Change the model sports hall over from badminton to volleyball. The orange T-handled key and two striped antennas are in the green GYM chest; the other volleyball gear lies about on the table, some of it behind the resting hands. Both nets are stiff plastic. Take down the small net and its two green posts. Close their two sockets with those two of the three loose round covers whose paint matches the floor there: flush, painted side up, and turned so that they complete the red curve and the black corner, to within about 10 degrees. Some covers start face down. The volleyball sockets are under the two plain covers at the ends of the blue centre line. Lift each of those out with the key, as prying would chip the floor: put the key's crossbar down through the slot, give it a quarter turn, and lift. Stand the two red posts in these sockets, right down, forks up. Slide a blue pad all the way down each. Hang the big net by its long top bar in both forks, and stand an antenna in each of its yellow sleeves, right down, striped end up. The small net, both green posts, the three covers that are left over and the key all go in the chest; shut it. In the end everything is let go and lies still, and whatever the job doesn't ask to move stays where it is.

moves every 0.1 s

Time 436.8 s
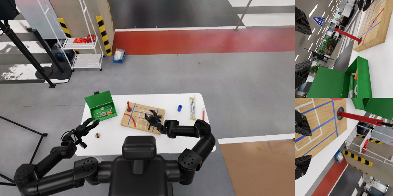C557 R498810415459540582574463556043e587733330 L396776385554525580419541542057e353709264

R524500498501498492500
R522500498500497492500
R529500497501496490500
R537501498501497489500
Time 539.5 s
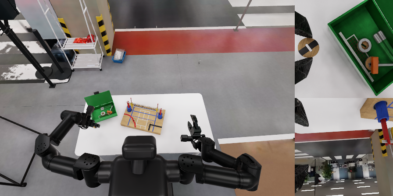C557 R580781388490526596506404526079e616705270 L381816386506597524597500476044e359720304

L498490529501500500490
L498492529502501500490
L496495533
L496495537500501499490
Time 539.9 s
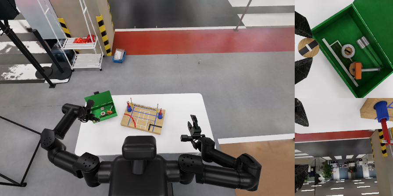C557 R580781388490526596506404526079e616705270 L379814399506597525597501475044e364721314

L498495527
L498499526
L495505531500501500490
L497506536
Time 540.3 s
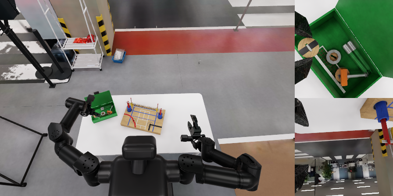C557 R580781388490526596506404526079e616705270 L378815411507597524596500473044e371722324

L498503525
L498507516
L496512513
L499517507
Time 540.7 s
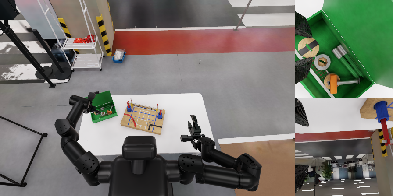C557 R580781388490526596506404526079e616705270 L377818418507597525596500473044e378723331

L500518502
L500521499
L501521499
L501512499500501500514
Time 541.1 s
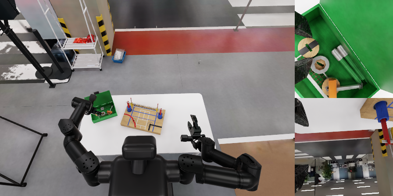C557 R580781388490526596506404526079e616705270 L377826418507597525596500473044e381726333

L500504499500501500509
L500500500500500500507
hold
hold
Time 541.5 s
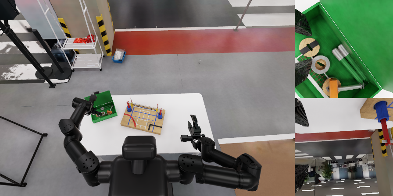C557 R580781388490526596506404526079e616705270 L377826418507597525596500473051e381726332

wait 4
L500487499
L499475497
L499467499
L499468499
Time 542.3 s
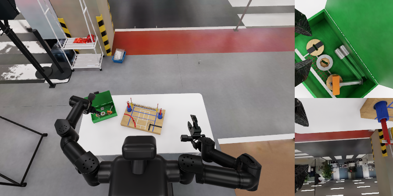C557 R580781388490526596506404526079e616705270 L377818416507597524596500473051e377723330

L500480501
L501492502
hold
hold
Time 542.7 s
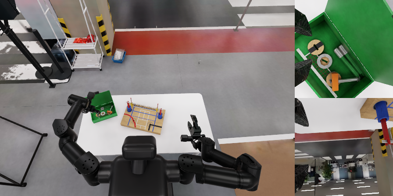C557 R580781388490526596506404526079e616705270 L377814416507597525596500473051e376721329

hold
hold
L499476508506496501488
L499453516511492501488
L500442524514492500477
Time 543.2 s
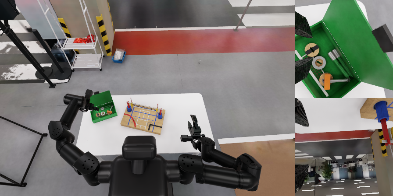C557 R580781388490526596506404526079e616705270 L376802420503594535598504481041e372719326

L501445528513492499483
L501450533513492499476
L500451538513492499483
L501457544513493499481
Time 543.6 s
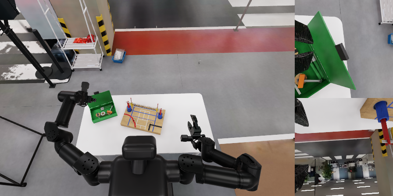C557 R580781388490526596506404526079e616705270 L376782434499586551600505494016e372716326

L502462549513493498488
L502479544511493498488
L501493539510494499494
L501502535509495499500
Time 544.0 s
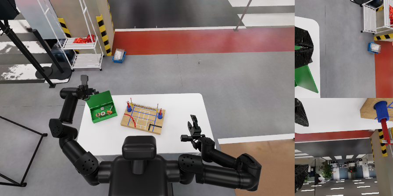C557 R580781388490526596506404526079e616705270 L376774452495576565600504504000e377716332

L503517526508496498500
L505529518507496498500
L503531509504497499500
L506515497
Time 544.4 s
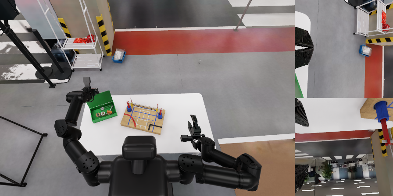C557 R580781388490526596506404526079e616705270 L377782458493570571600501509000e379723332

L507501487501499499500
L510494477
L512495470
L512498474
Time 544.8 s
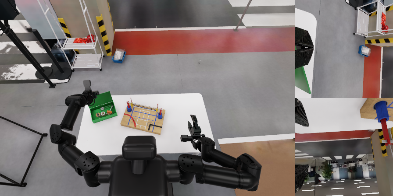C557 R580781388490526596506404526079e616705270 L381779450492569572599500510000e372725323

L512503472
L514505467
L513507469
L513511469
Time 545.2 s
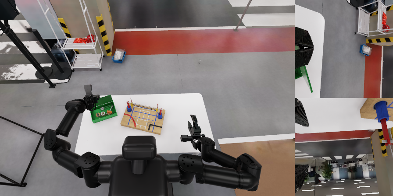C557 R580781388490526596506404526079e616705270 L385779438493569572599500510000e365726314

L514514467
L513514469
L512517470
L511520470
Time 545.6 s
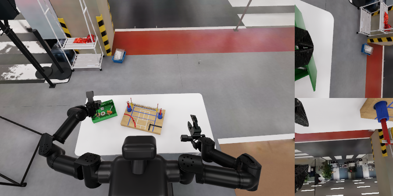C557 R580781388490526596506404526079e616705270 L389783426493569572599500510000e361725305

L510521472
L510525473
L509528473
L508528474
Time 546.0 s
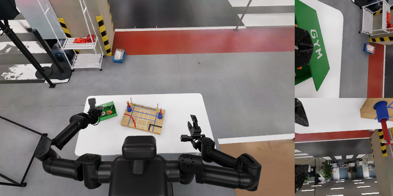C557 R580781388490526596506404526079e616705270 L393792416493569572600500510000e358724298

L507530477
L507532480
L507533481
L507534484
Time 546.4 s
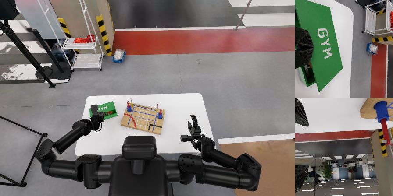C557 R580781388490526596506404526079e616705270 L394803410492569572599500510000e358726296

L506536487
L505533490
L503526493
L502516497
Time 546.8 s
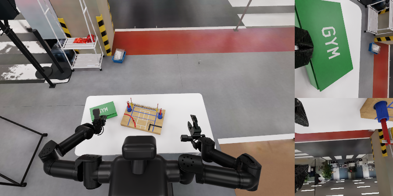C557 R580781388490526596506404526079e616705270 L395813407493569572600501510000e359729295

L502513497
L502508498
L502505499
L502491499
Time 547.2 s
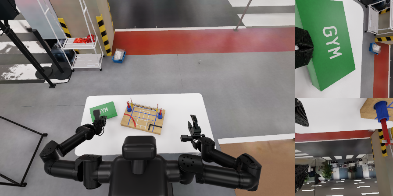C557 R580781388490526596506404526079e616705270 L396815406493570571600500510000e359730295

L502478498
L502467496501500501526
L504464493501500501526
L508465488500501500540
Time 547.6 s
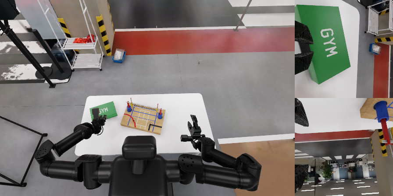C557 R580781388490526596506404526079e616705270 L397803403492570571599501510022e356723293

L507463487501501500540
L507462486501501500540
L508463485501500500540
L505477493501500500540
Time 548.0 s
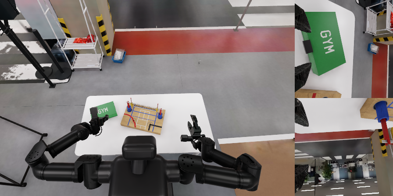C557 R580781388490526596506404526079e616705270 L399790397492570571599501510071e354714289

L503492499501501500529
L500499500500501500517
L500500500500500500507
hold
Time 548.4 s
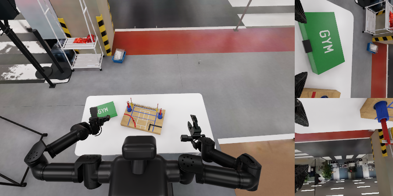C557 R580781388490526596506404526079e616705270 L399789397492570571600501510095e353713288

hold
hold
hold
hold
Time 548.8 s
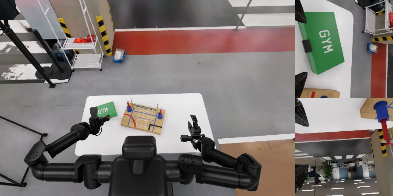C557 R580781388490526596506404526079e616705270 L399789397492570571600501510095e353713288

hold
hold
hold
hold
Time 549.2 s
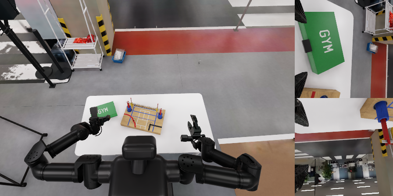C557 R580781388490526596506404526079e616705270 L400789397492570571600501510095e353713288

hold
hold
hold
hold
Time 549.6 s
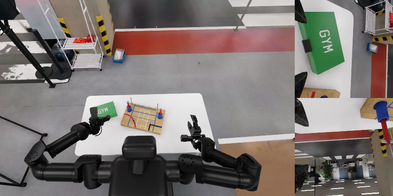C557 R580781388490526596506404526079e616705270 L399789397492570571600501510095e353714288

done
